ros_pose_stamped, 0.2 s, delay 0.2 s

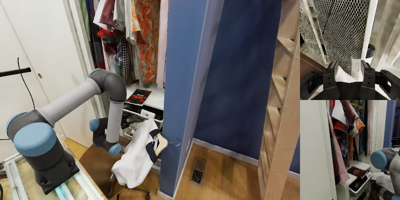R 530 114 -87, 93 -22 -29, 32 10 94, 45. Camera 24 -549 636, 60 57 -56, 68 -73 -1
pose: {position: {x: 0.5300, y: 0.1135, z: -0.0871}, orientation: {x: 0.586, y: 0.548, z: 0.330, w: 0.497}}
gripper: {position: 0.0455}

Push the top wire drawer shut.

pose: {position: {x: 0.5514, y: 0.1169, z: -0.0896}, orientation: {x: 0.586, y: 0.548, z: 0.331, w: 0.498}}
